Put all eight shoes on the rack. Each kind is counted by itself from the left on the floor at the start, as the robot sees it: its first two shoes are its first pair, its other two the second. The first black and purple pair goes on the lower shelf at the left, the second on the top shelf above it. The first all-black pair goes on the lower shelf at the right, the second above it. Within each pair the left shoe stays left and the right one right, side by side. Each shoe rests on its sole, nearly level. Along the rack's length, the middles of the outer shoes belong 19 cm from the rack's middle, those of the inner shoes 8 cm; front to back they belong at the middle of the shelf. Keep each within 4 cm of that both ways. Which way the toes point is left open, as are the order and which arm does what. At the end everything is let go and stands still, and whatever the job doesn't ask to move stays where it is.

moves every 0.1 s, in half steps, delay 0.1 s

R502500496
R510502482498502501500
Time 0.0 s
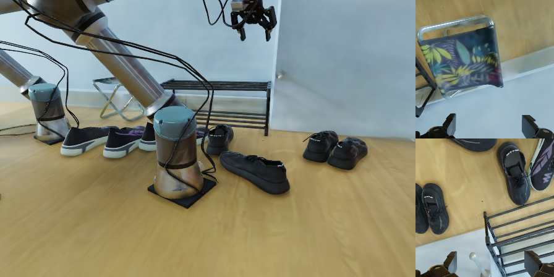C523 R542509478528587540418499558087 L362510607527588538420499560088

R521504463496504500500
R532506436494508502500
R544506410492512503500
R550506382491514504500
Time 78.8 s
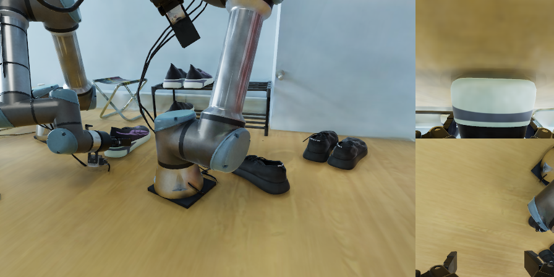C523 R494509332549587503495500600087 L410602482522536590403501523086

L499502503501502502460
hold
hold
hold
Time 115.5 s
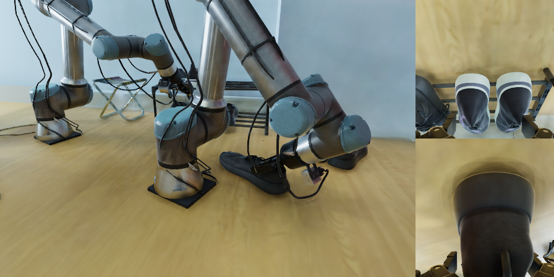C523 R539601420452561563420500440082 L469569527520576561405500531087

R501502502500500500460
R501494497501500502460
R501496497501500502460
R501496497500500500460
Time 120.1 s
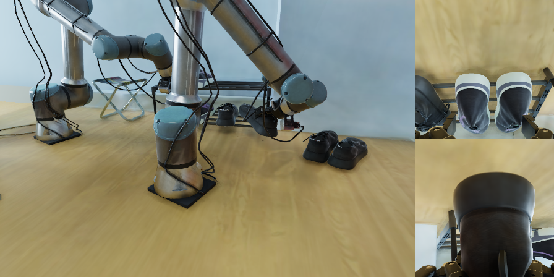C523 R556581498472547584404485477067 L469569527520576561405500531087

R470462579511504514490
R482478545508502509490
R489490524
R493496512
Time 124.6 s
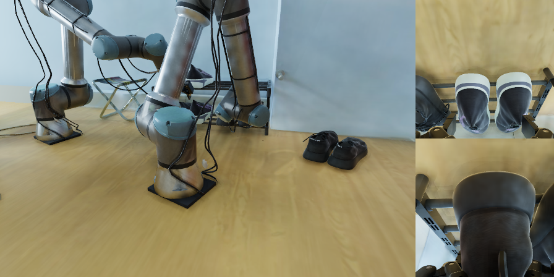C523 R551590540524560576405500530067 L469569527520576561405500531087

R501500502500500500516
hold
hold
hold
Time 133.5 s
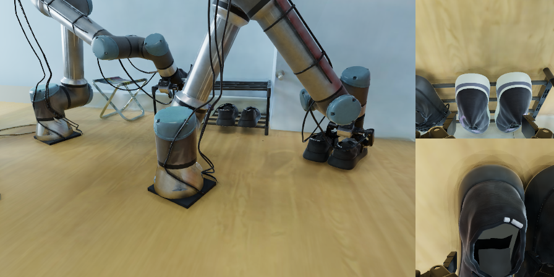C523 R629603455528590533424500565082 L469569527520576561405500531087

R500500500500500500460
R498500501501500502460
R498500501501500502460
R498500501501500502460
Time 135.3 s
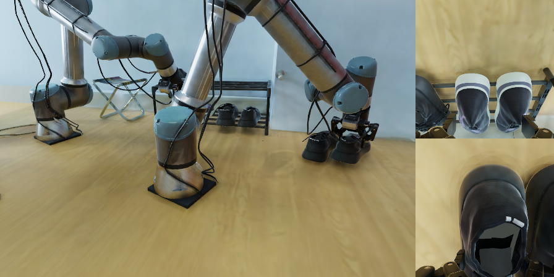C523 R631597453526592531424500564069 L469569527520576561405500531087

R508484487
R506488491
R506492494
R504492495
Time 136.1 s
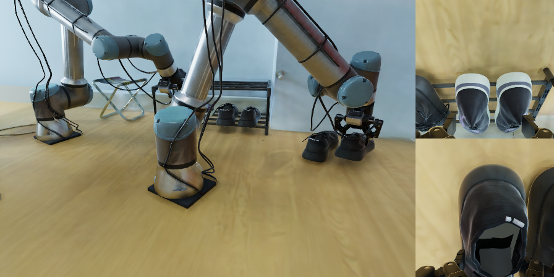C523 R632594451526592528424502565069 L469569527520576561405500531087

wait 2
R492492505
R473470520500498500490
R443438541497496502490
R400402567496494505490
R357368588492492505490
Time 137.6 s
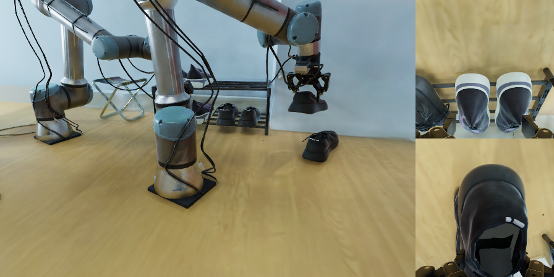C523 R588558471522595523419505558069 L469569527520576561405500531087

R279430519489490502490
R273440507489490502490
R264450496488490500490
R272462486490490499490
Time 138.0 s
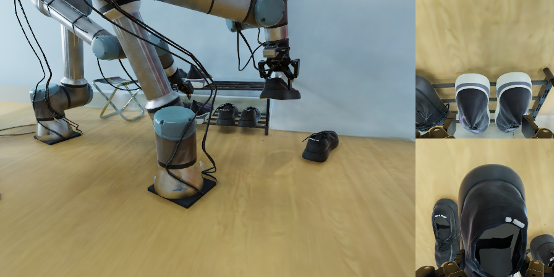C523 R562548474521596520417507555069 L469569527520576561405500531087

R302474481490492499490
R349486481493494500490
R402496485496496500490
R442500492
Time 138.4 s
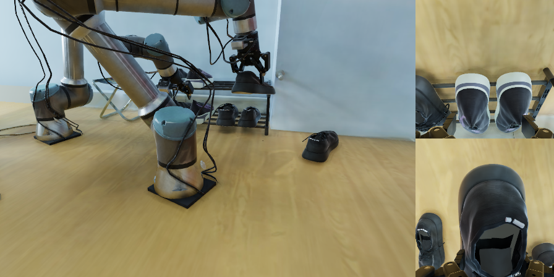C523 R538544473521596517415510552069 L469569527520576561405500531087

R469504496
R484504498
R492504498
R494504499
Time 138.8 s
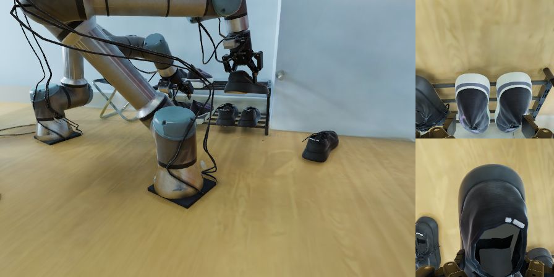C523 R533544472521596516415510551069 L469569527520576561405500531087

R497504499
R497504499
hold
hold
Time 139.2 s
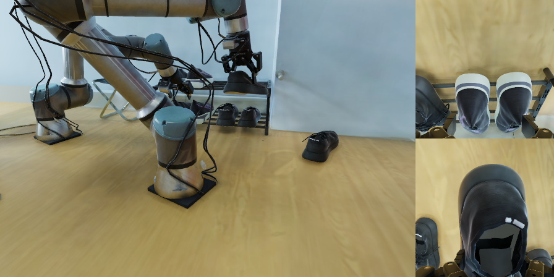C523 R532544472521597516415510551069 L469569527520576561405500531087

hold
R509494513502498499490
R529484548506492498490
R556472604512486500490
R583464672518476498490
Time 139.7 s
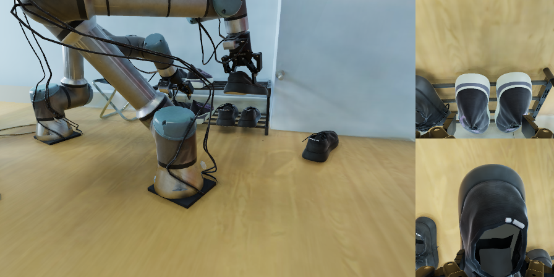C523 R533544474520596517414509550069 L469569527520576561405500531087

R601468740523468499490
R582476707521474499490
R576492746524470501490
R562510772525468503490
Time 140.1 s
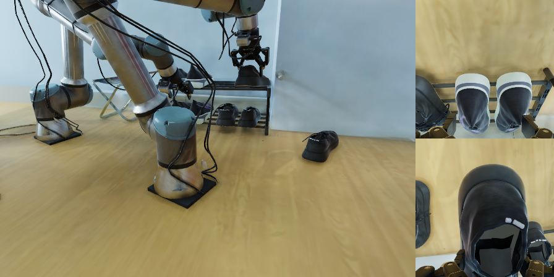C523 R544540496518595526409506541069 L469569527520576561405500531087

R545514721520474501490
R531528735521472503490
R517536720518474502490
R507536686517478504490
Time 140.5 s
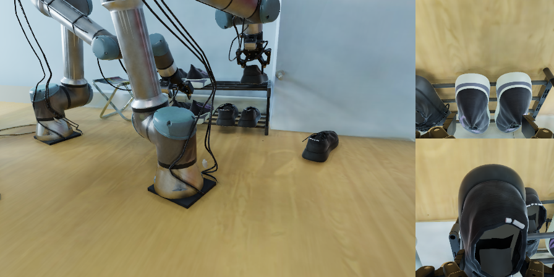C523 R550542524514592537405502530069 L469569527520576561405500531087

R501528638511484502490
R499518587507492503490
R500508548
R501502523
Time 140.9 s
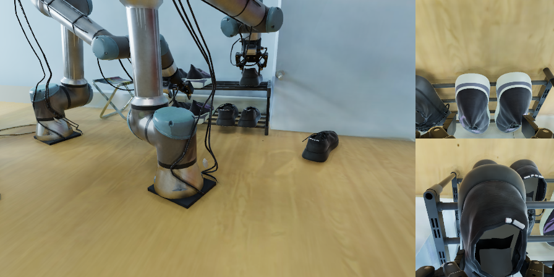C523 R550546542510590542403499523069 L469569527520576561405500531087

R501500513
R502498506
R500498504
hold
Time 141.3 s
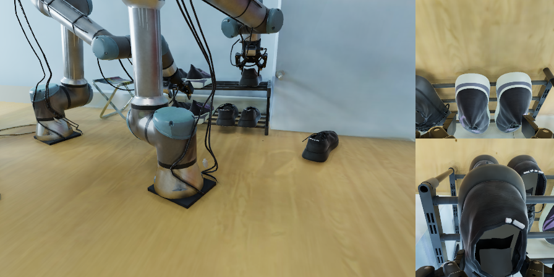C523 R550546544509590542403499523069 L469569527520576561405500531087

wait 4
R503502501
R506504501501502497490
R508512505
R508518509
R505524508
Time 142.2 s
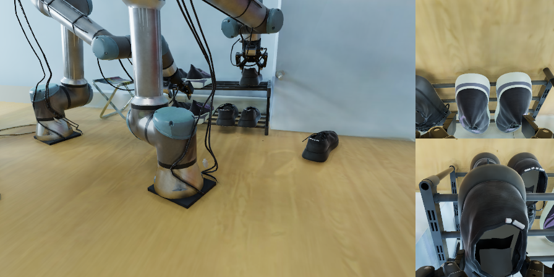C523 R551546545510590543403499524069 L469569527520576561405500531087

R504524507
R503520505499500498514
R501514502499500498513
R500510500499500498513
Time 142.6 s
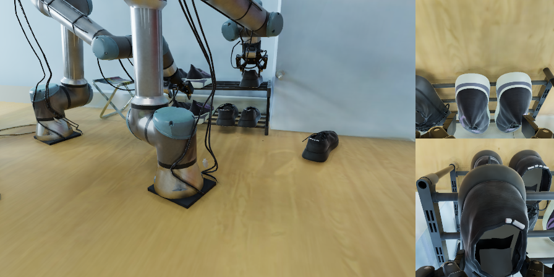C523 R551548546511590543403500524069 L469569527520576561405500531087

R500506500500500500513
R500506500500500500513
R499506498
R499506498
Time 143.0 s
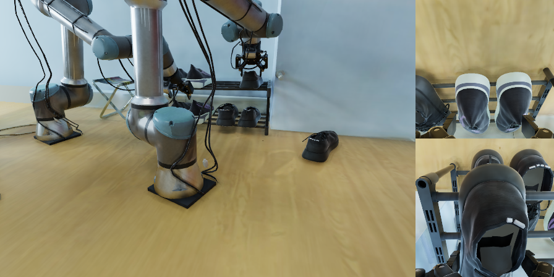C523 R552549546511590543403501524082 L469569527520576561405500531087

R499504498
hold
hold
hold
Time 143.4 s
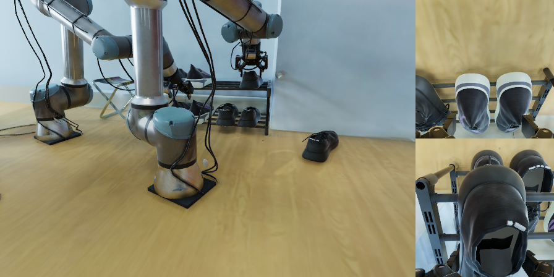C523 R551549546511590543403501524082 L469569527520576561405500531087

hold
R500488496
R499476491
R497466488
R497454485
R497458488
R497456485500500500505
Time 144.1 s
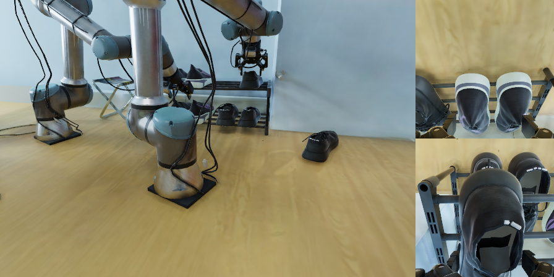C523 R551547545511590543403500524082 L469569527520576561405500531087

R497456485500502500505
R500464488500502500505
R499472491500502500505
R500480496
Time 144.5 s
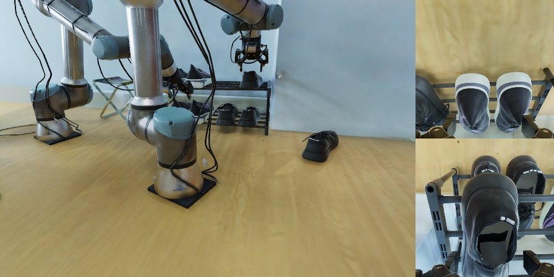C523 R551543543511590542403500524086 L469569527520576561405500531087

R501486497
R502490499
R502492499
R502494499
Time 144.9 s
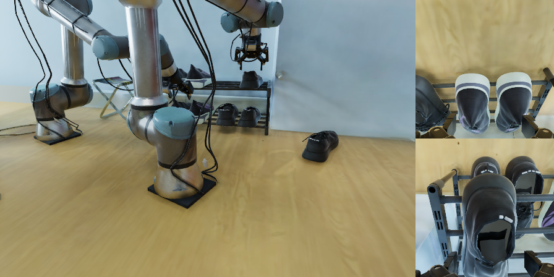C523 R550541543511590542403500525087 L469569527520576561405500531087

R502496499
hold
hold
hold
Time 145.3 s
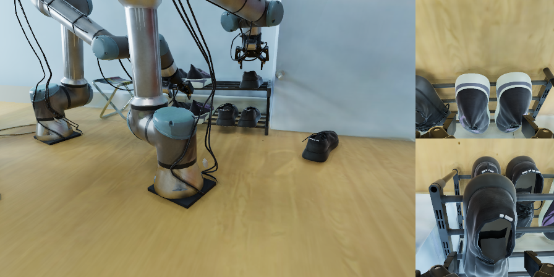C523 R551540542511590543403500525087 L469569527520576561405500531087

hold
R518492455502506499500
R554478355502518496500
R573472260501530494500
R563476281501528494500
R548484290500526496500
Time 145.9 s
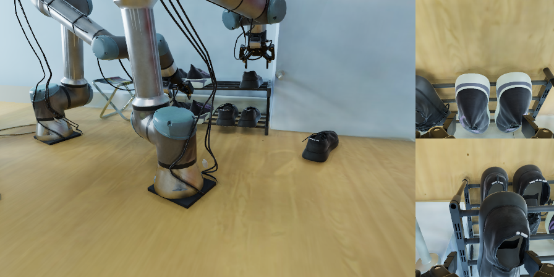C523 R556538529515589542405501531087 L469569527520576561405500531087

R526492359500518496500
R512498411499512498500
R504500452499506498500
R501502476
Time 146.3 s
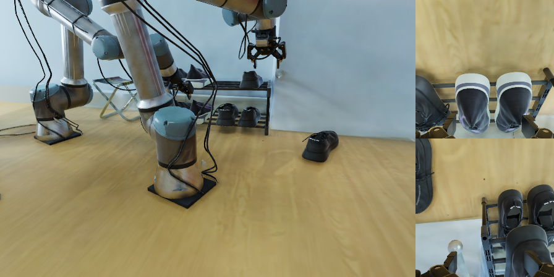C523 R561536509521589541408503539087 L469569527520576561405500531087

R498504489
R500504496
R499504498
hold
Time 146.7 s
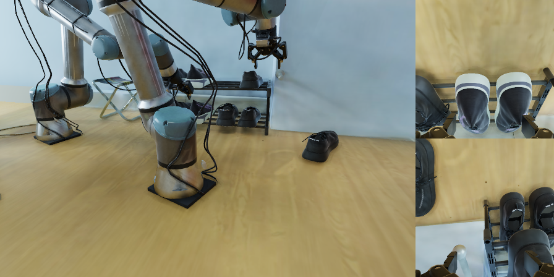C523 R561536507521589540408504540087 L469569527520576561405500531087

hold
R526522488501504502500
R592578450499512503500
R670652387500524504500
R657642393500522504500
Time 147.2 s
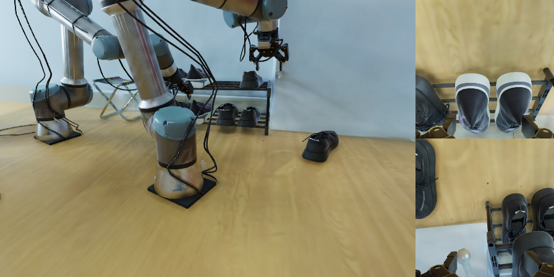C523 R565539505521589540409503542087 L469569527520576561405500531087

R694698332500532504500
R643654364499524503500
R654690314500532504500
R609644355499524503500
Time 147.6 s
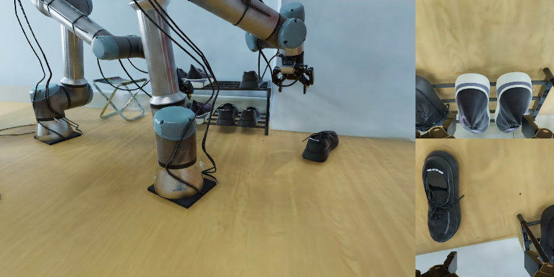C523 R586560488524590537414502552087 L469569527520576561405500531087

R603660328500526504500
R577638347502522503500
R555604383501516502500
R534568423501512502500
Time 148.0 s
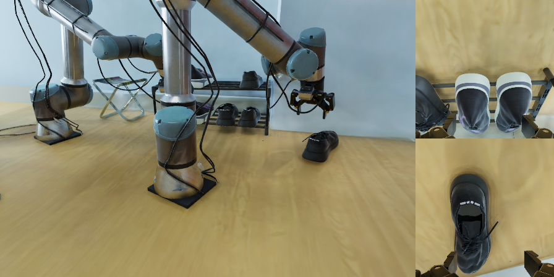C523 R599578469527590534420501560087 L469569527520576561405500531087

R518538458500506500500
R509518480
R505508492
R503504498
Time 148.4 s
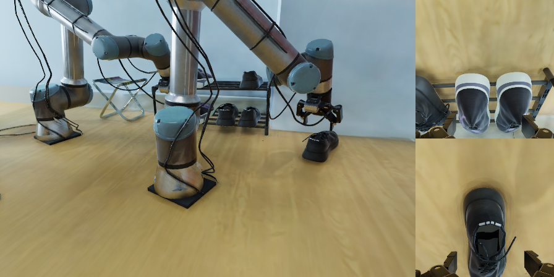C523 R602584462528590533422500563087 L469569527520576561405500531087

hold
hold
hold
hold
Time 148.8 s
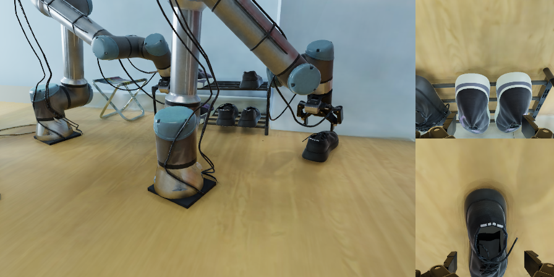C523 R602585461528590533423500563087 L469569527520576561405500531087

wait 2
R503508505
R507518510
R510530515
R511532514
R513536516
R515538516
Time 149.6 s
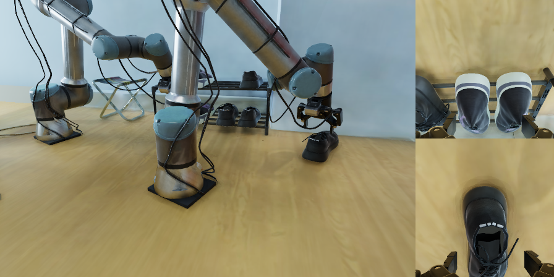C523 R603588463528590534422500563087 L469569527520576561405500531087

R516540518
R518540520
R519542521501500502500
R519542521
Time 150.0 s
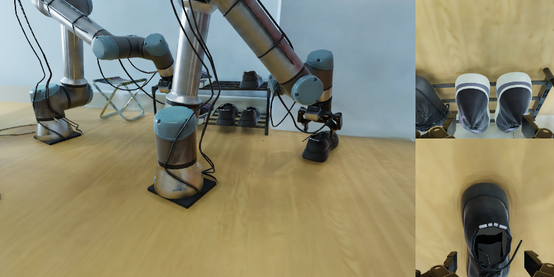C523 R605592465528590534422500563087 L469569527520576561405500531087

R519542521
R519540521
R518538520
R513530516
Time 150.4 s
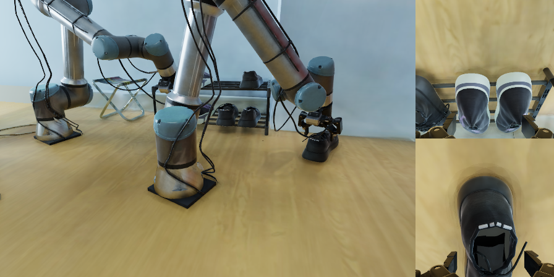C523 R607597468527590534422499563087 L469569527520576561405500531087

R511528514
R511526514
R510522512
R509520511
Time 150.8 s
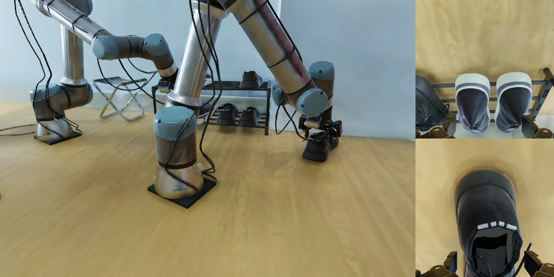C523 R608601470527590534422499563087 L469569527520576561405500531087

R507514507
R505510504
R503506501500500500460
R502504499500500500460
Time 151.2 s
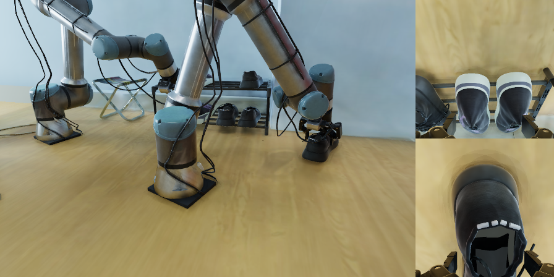C523 R609602471527590534422499563087 L469569527520576561405500531087

R502502499500500500460
hold
R499498498500500500460
R499500498500500500460
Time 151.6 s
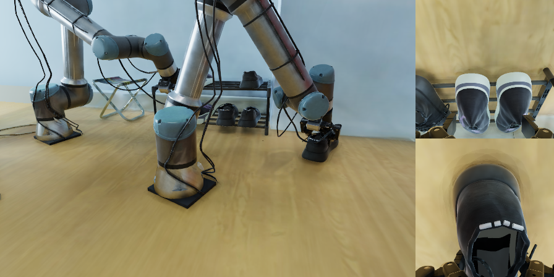C523 R610603471527590534422499563069 L469569527520576561405500531087

R499500498500500500460
R499500498500500500460
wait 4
R499488498
R499476498
R499470498
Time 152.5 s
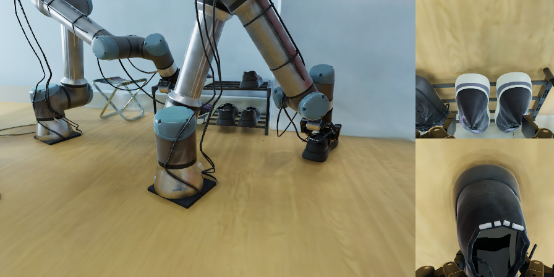C523 R610603471527590534422499563069 L469569527520576561405500531087

R491462497497504499490
R484460494496508498490
R477460491494510499490
R477470494496510500490
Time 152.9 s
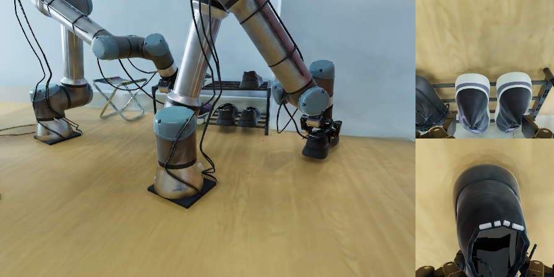C523 R609599470528590533423500564069 L469569527520576561405500531087

R482480495496506500490
R489488498
R493492500
R496496500
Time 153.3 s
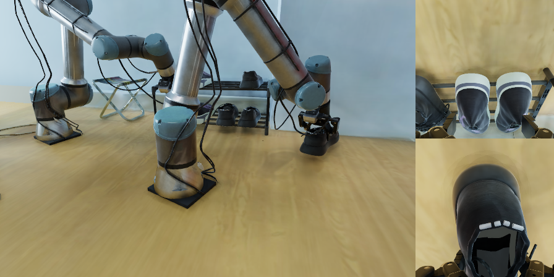C523 R607597470528591531425501566069 L469569527520576561405500531087

R496496500
R497498499
R498498501
hold
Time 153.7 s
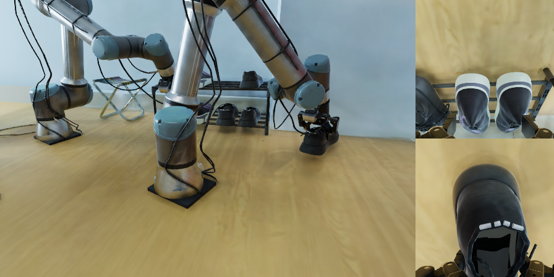C523 R606596470528591530425501567069 L469569527520576561405500531087

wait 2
R497492502
R485466507499504498490
R467428512496508498490
R443382518493512497490
R413340523492516495490
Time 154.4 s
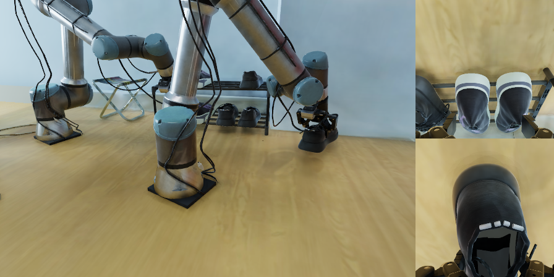C523 R605592471529591529426502567069 L469569527520576561405500531087

R379306523491520494490
R346284519490524492490
R370330513493520493490
R347326504493522493490
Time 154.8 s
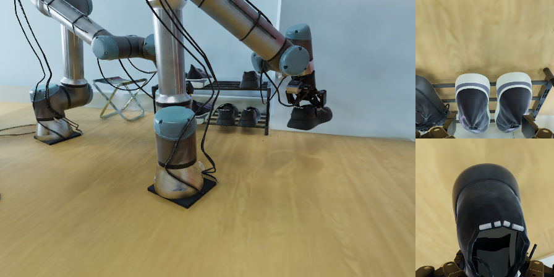C523 R592571473533591524432506573069 L469569527520576561405500531087

R328328492493524490490
R301324479494526487490
R337364480496520491490
R330374470497520488490
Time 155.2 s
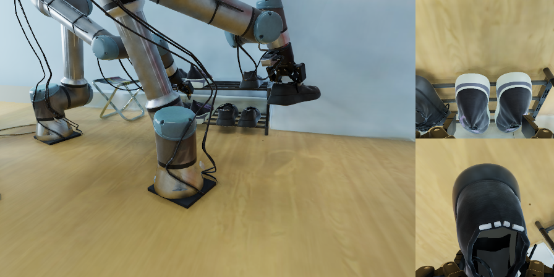C523 R573549473539590517439511579069 L469569527520576561405500531087

R332390461498520489490
R332400454500520488490
R346416454500518488490
R380440461501514490490
